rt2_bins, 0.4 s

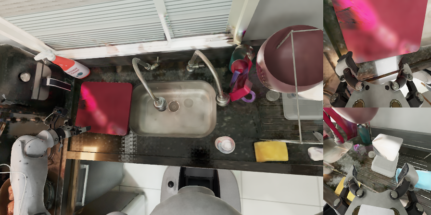R 359 -448 176, 89 37 -27, 37 -93 -3, 121. L 349 593 85, 41 -26 -87, -18 -96 21, 117. Camera 313 -9 879, 15 22 -96, 2 -98 -22

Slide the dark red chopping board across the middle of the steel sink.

0 128 128 128 128 128 128 0 130 155 122 131 147 142 6
